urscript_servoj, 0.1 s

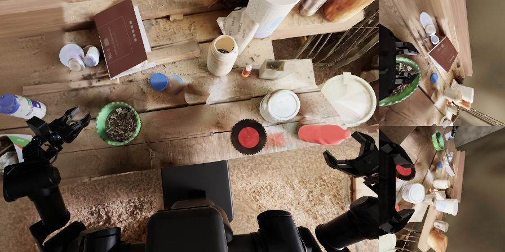R joints 31 -25 -79 -137 -21 56 84, 235 -495 316, 80 41 -44, 46 -89 0, 104. L joints 16 45 34 -125 29 56 -49, 432 396 222, 70 -47 -53, -56 -83 0, 46. Camera 287 -45 940, 7 3 -100, -10 -99 -4
servoj([0.5417, -0.4301, -1.3861, -2.3883, -0.3623, 0.9824, 1.4739]) # right
rq_move(6) # right
servoj([0.2731, 0.7866, 0.5962, -2.1824, 0.5039, 0.9809, -0.8465]) # left
rq_move(144) # left

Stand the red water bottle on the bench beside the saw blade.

servoj([0.5396, -0.4401, -1.4104, -2.3069, -0.3536, 0.9363, 1.4903]) # right
rq_move(3) # right
rq_move(145) # left
